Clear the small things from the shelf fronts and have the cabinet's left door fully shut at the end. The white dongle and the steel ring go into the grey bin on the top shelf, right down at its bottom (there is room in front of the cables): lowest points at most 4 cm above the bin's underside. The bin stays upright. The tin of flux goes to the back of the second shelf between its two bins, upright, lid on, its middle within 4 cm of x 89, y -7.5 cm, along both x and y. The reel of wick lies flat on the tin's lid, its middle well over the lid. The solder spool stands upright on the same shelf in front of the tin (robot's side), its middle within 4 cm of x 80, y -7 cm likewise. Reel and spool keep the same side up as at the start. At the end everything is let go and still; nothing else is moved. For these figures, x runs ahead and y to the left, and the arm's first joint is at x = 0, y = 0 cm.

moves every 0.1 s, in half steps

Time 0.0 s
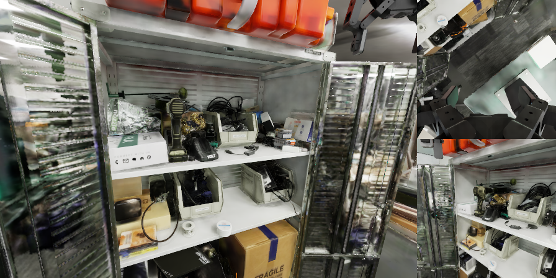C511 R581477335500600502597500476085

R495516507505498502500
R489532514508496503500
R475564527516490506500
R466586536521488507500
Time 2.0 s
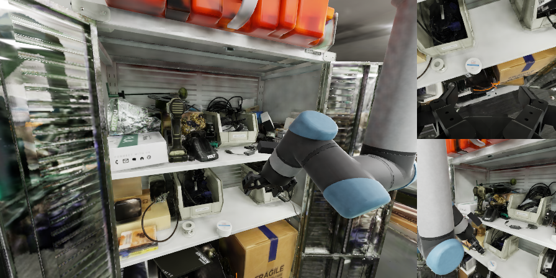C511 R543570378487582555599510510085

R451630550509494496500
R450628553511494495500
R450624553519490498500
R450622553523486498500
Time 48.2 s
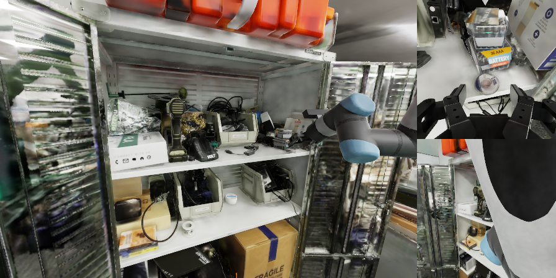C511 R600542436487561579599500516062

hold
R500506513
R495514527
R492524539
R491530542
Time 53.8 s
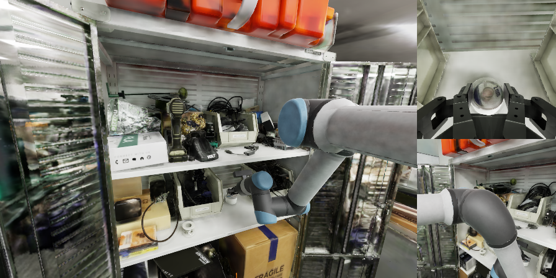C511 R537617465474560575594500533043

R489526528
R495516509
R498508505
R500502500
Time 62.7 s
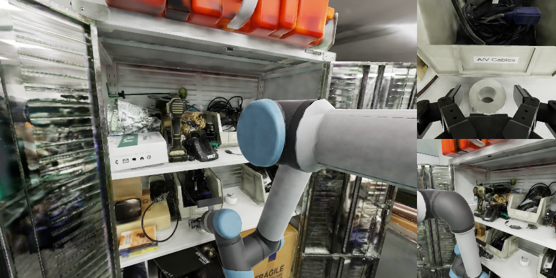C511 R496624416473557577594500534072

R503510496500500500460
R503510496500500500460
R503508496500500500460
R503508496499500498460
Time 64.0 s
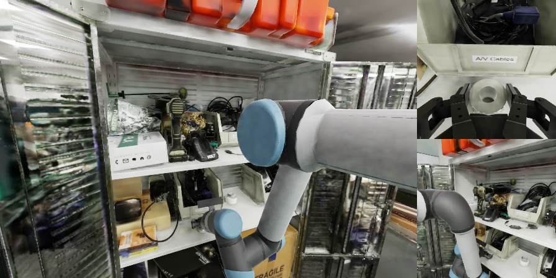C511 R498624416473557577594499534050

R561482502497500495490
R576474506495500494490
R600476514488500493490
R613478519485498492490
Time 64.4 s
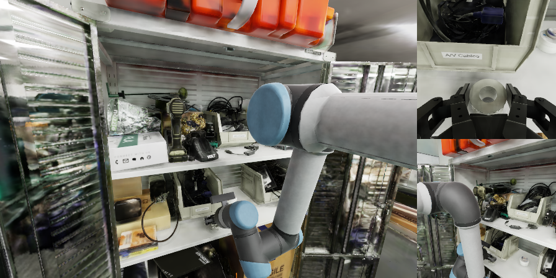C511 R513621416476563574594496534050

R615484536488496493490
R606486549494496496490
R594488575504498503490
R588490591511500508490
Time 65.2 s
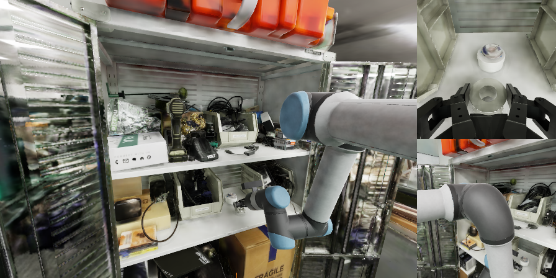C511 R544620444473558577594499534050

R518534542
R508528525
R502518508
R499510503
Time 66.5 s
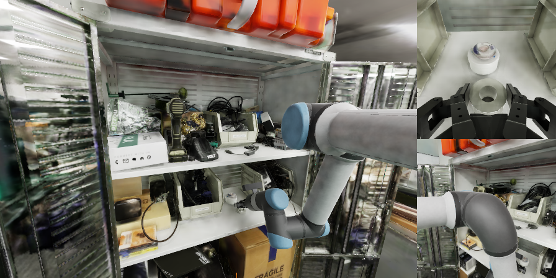C511 R545624449473557577594499534052

R501504497500500500517
R499502498500500500512
hold
hold
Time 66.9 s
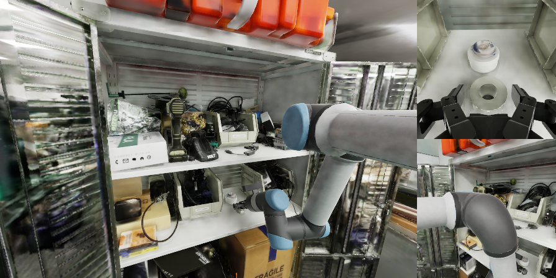C511 R545625448473558577594499534066

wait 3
R503486488
R508476476
R508458456502500499460
R504444449505500497460
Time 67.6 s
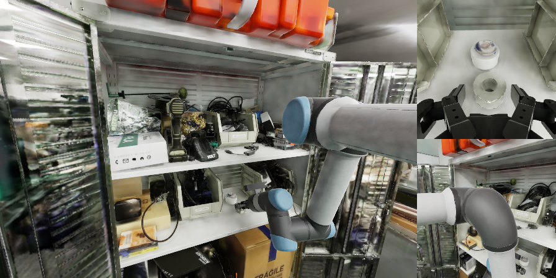C511 R546621442473558577594499534057

R484422434508498498460
R467406427510494502460
R447396421512492506466
R440394422512492507476
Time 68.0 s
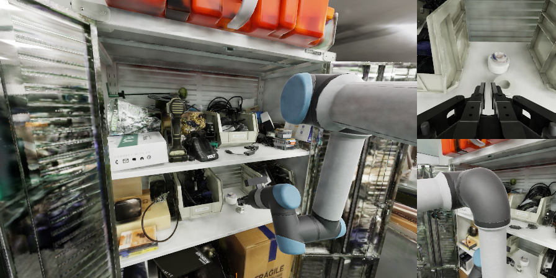C511 R542608430470554579593498536009

R433396421510492506491
R435396420509490505500
R435398420506490504500
R435398420506488504500
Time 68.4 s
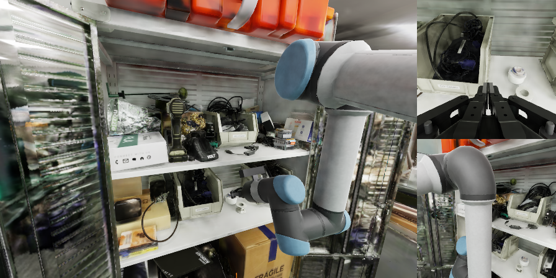C511 R528587413463548579590499543001

R433398421503488501499
R432398419500486500499
R432398419496486497499
R434400418494484496499
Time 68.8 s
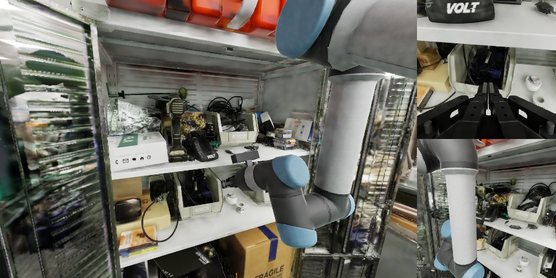C511 R518572400457549576587499549001

R432400424495484494499
R431400425495482494499
R428398428494482492499
R428398428492482493499
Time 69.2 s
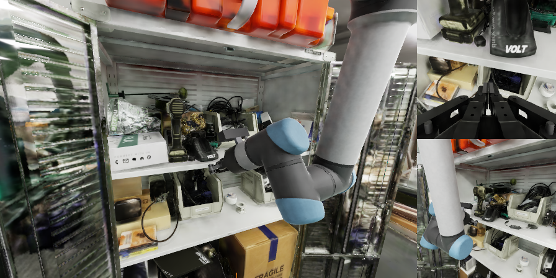C511 R503552384451555568580498560001

R429398430492482493499
R429400430493482495499
R427398431492482493499
R424398430492482493499
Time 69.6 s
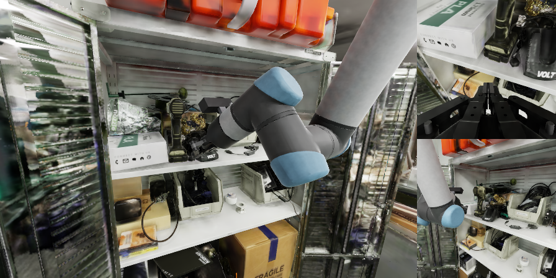C511 R490534371446561559573498569001

R424398430492482493499
R424398430495482494499
R423398433495484494499
R421396433496484495499
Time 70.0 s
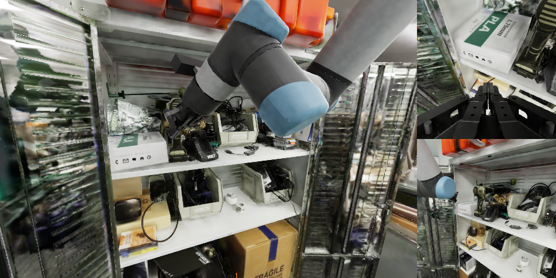C511 R476517358443566550564498576001

R422396435496486495499
R421396433497486495499
R420396434497488495499
R418396435497490495499
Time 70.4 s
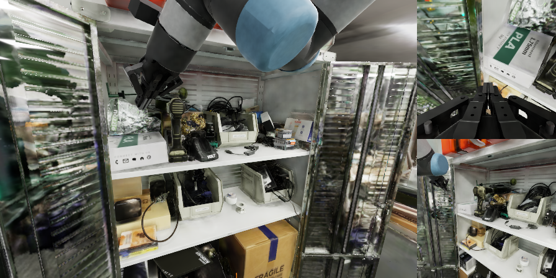C511 R464501348442569543558498581001

R418396435498490496499
R418396435498490496499
R419396437498488496499
R419394437498488496499
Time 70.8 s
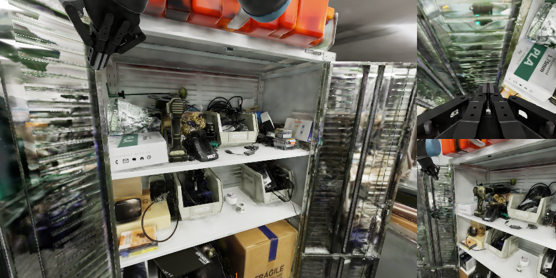C511 R447481334441571538552498586001

R419396437498488496499
R416398436497488495499
R416402436497488493499
R414404437496488491499
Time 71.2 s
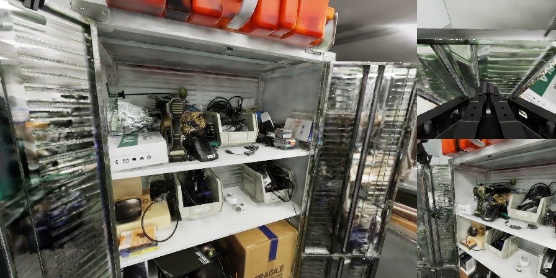C511 R431462323441574531545498589001

R419416443495490489499
R420426450494492487499
R417444458496492491499
R408454462496492497499
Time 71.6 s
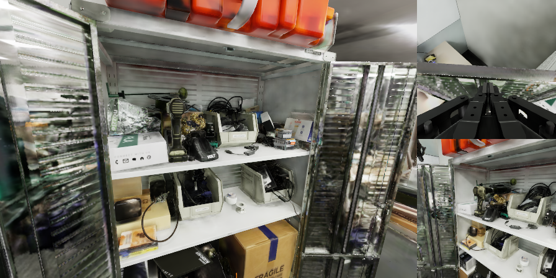C511 R416449313444579526539498592001

R399478466501492502499
R393494467502492504499
R404520466501490502499
R416532465499488498499
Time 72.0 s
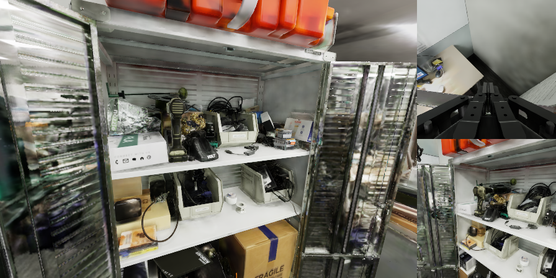C511 R398449307441578523534498594001

R436544464497488493499
R446546466496488491499
R466538474497490493499
R475528481497492495499
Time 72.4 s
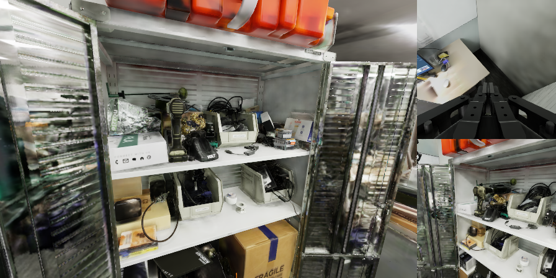C511 R390455302443580517528499596001

R489514490
R494508496
hold
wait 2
R509502496
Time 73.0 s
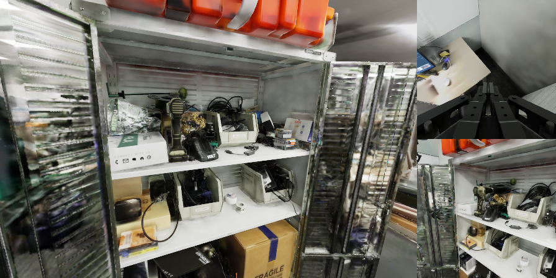C511 R389457301444581516526499597001

R520502490
R529500482
R532496478500502500499
R543494470499504498499
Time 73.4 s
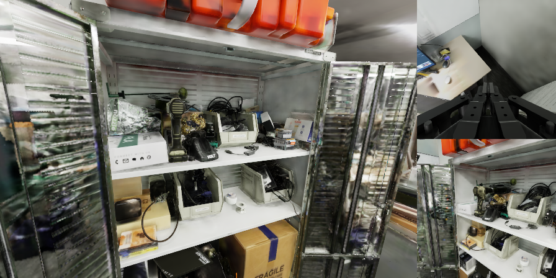C511 R394458298445582516527499596001

R553494463498504496499
R568494456497502495499
R576494455498502492499
R583494456497502490499
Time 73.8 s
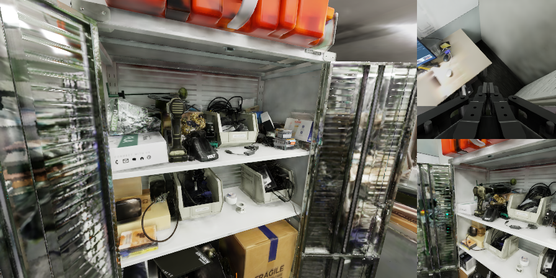C511 R406458291449584516528499596001

R584494457497502490499
R586496463497502493499
R589496468498502492499
R592494474499504494499
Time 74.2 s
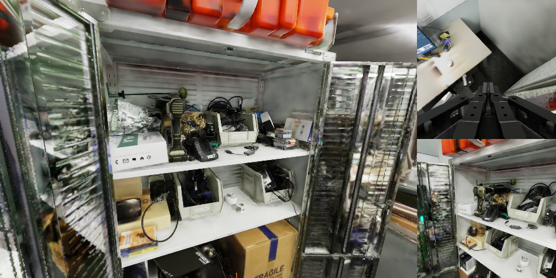C511 R421458285454587515530499595001

R593494477499504494499
R596496483
R595496490499504498499
R597494498
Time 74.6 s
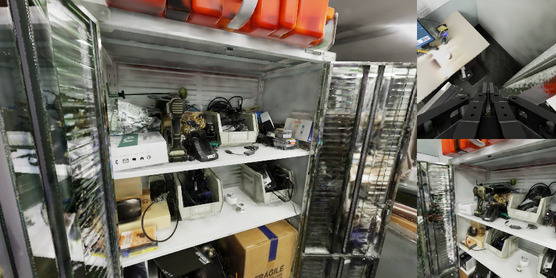C511 R436458282456588515531499595001

R597494502499506503499
R597494509500506504499
R597494513502508504499
R596494520502508504499
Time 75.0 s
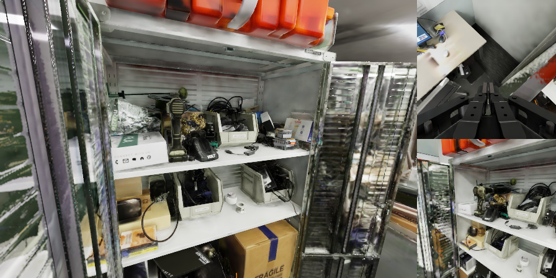C511 R455458284455588517535499594001

R598496524503508505499
R596496529503510505499
R596496534503510505499
R593496542503510505499
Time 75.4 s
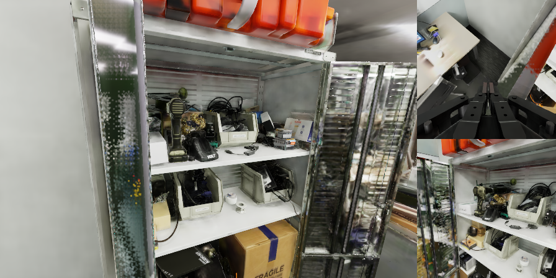C511 R473457289454586521541499591001

R593498546503510507499
R590496550504510509499
R589496555504512509499
R587498560504512509499
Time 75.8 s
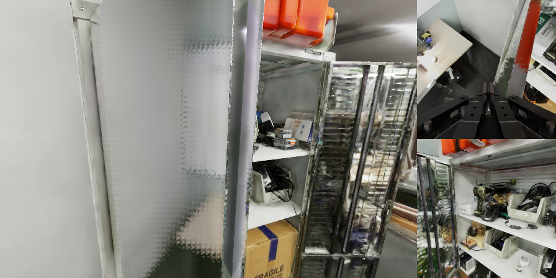C511 R489457298451583526547499589001

R585500566505514511499
R582500569510514515499
R580500575512516521499
R576500579516518524499
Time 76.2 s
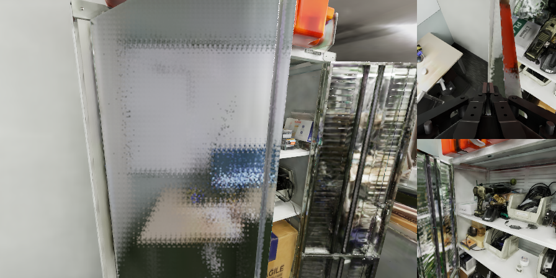C511 R503457311446576536554500584001

R573502583519520526499
R567504588522520527499
R563504590522520527499
R558504592521520525499
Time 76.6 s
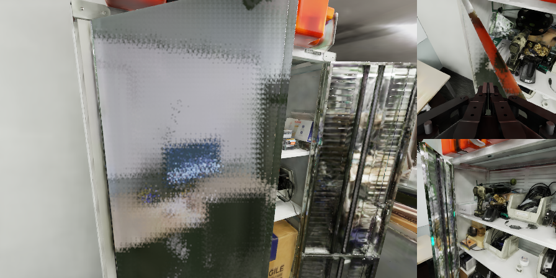C511 R514458325440562550563499577001

R552506590520520524499
R545516594522520523499
R541526595521518521499
R535538601523520520499
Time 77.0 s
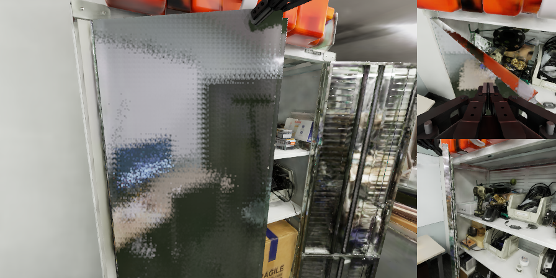C511 R523461344439543566573499568001

R531544602523520520499
R522548605520520519499
R518546607519518515499
R507542603514514511499
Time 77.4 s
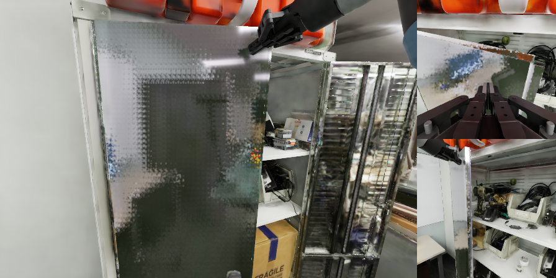C511 R526469363443527578581499559001

R504538600513514509499
R498532592511512508499
R494530585511512508499
R493524572507508505499
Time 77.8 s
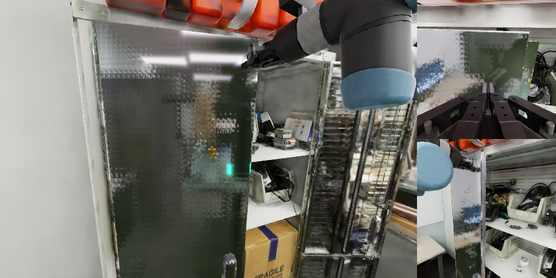C511 R525475379448519583585499553001

R491522564506508504499
R492516553504506503499
R490516545504506503499
R493510532
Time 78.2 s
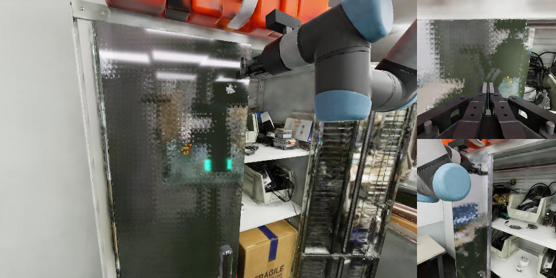C511 R523478387450516585586500551001

R494508525503502501499
R499502512
R501500506
hold
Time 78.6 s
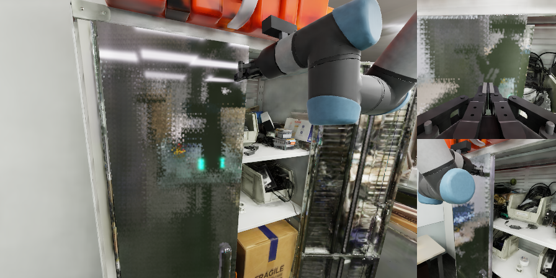C511 R522479390450515586586499550001

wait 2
R500498504
R498498510
R496498511
R496500511
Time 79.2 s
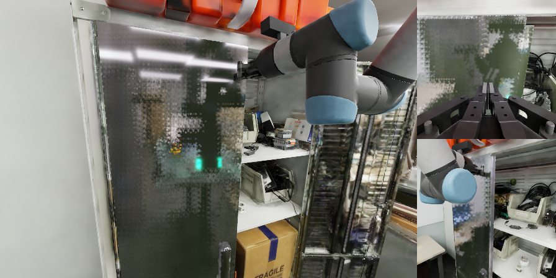C511 R522479392451515586587499550001

R499500507
R500500504
hold
hold
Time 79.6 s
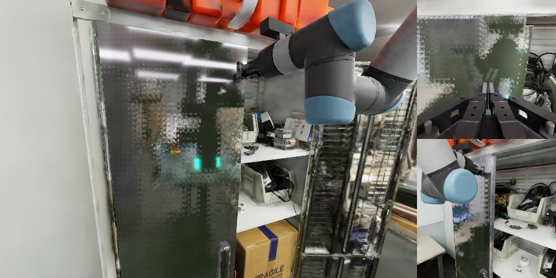C511 R522479392451515586587499550001

R507500483501502502540
R514500464501502502540
R527504432500500500540
R535506410500500500536
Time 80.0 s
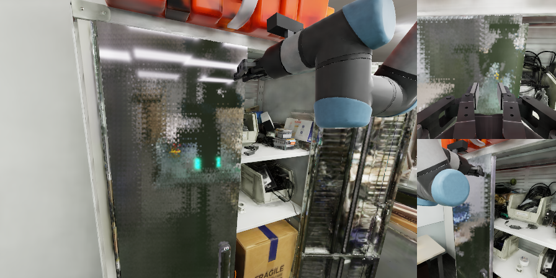C511 R524480387451515586587500549028

R536508405500500500523
R533506416501500502511
R522504440
R515502457
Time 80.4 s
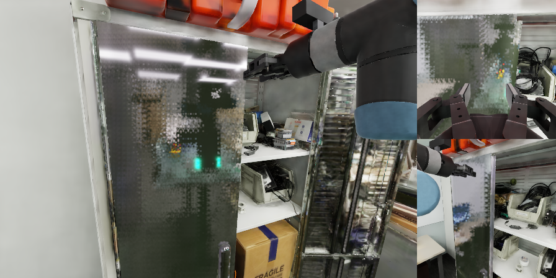C511 R531481371451515586587500550051

R507500481
R504498489
R501496497
hold
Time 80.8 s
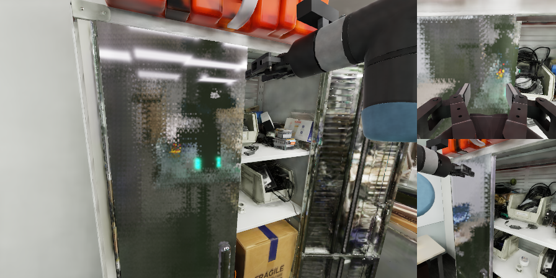C511 R531481369451515586587500550051

hold
hold
hold
hold
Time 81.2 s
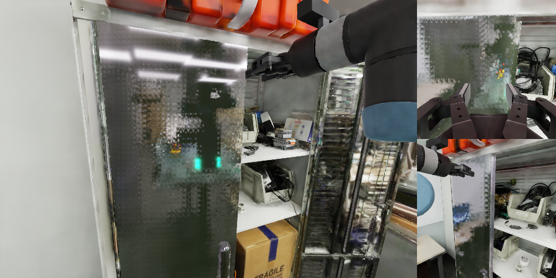C511 R531481369451514586587500550051

hold
hold
hold
hold
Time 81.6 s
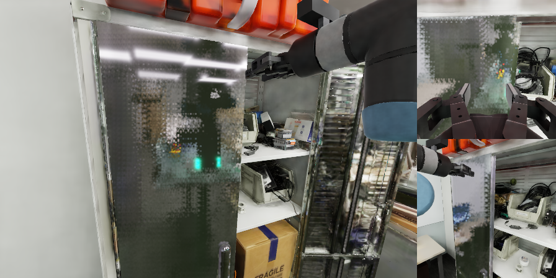C511 R531481369451514586587500550051

hold
hold
hold
